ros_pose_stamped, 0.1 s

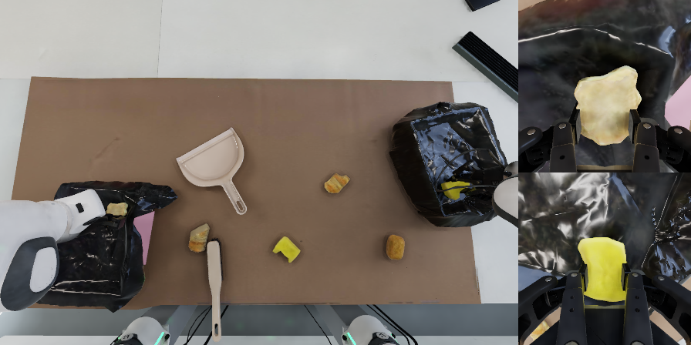R 532 -608 111, 0 0 -100, -84 -54 0, 38. L 435 424 102, -1 0 -100, -24 -97 0, 45. Camera 474 6 761, 14 -2 -99, 0 -100 2
right_pose: {position: {x: 0.5322, y: -0.6082, z: 0.1112}, orientation: {x: -0.877, y: 0.480, z: -0.001, w: 0.000}}
right_gripper: {position: 0.0377}
left_pose: {position: {x: 0.4349, y: 0.4236, z: 0.1017}, orientation: {x: -0.992, y: 0.123, z: 0.003, w: 0.002}}
left_gripper: {position: 0.0452}

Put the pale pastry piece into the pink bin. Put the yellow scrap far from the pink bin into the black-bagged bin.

right_pose: {position: {x: 0.5310, y: -0.6072, z: 0.1132}, orientation: {x: -0.877, y: 0.480, z: -0.001, w: 0.000}}
right_gripper: {position: 0.0554}
left_pose: {position: {x: 0.4336, y: 0.4236, z: 0.1042}, orientation: {x: -0.992, y: 0.123, z: 0.004, w: 0.002}}
left_gripper: {position: 0.0628}
